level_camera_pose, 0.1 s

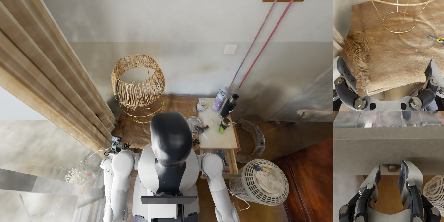R 418 1425 165, 1 34 94, 100 1 -1, 33. L -341 1198 447, 27 29 92, 96 0 -28, 126. Camera 1348, -1 86 50, 100 1 0
R605856291501534594600501499033 L415800362527529592596500472126

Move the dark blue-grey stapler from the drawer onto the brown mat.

R605856291502534594600500499036
